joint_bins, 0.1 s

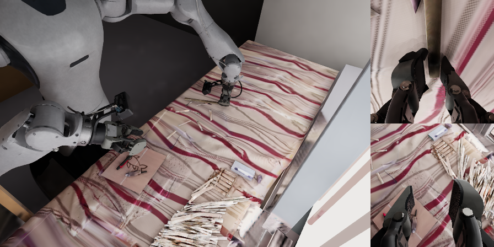R joints -65 -58 67 -128 -40 -7 66, 404 -37 315, 49 71 -51, 81 -59 -3, 46. L joints 9 -33 35 -53 144 -12 48, 360 552 14, -7 2 -100, -46 89 5, 15. Camera 773 -302 859, -42 53 -74, 78 62 0

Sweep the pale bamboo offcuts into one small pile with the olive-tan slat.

128 128 128 128 128 128 128 97 127 126 127 125 126 121 127 0
